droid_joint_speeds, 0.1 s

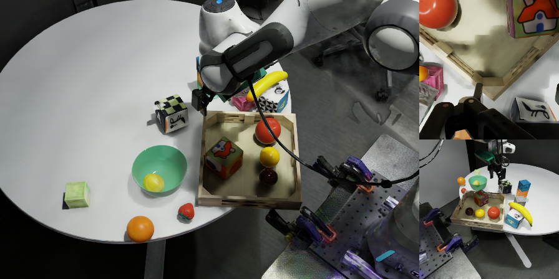R joints 3 20 -1 -123 2 143 10, 572 17 169, 0 1 -100, 16 99 1, 82. Camera 85 590 1110, 37 -42 -83, -75 -66 0

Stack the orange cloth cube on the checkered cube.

[0.11, -0.15, 0.06, -0.33, -0.02, 0.18, 0.06, 0.07]
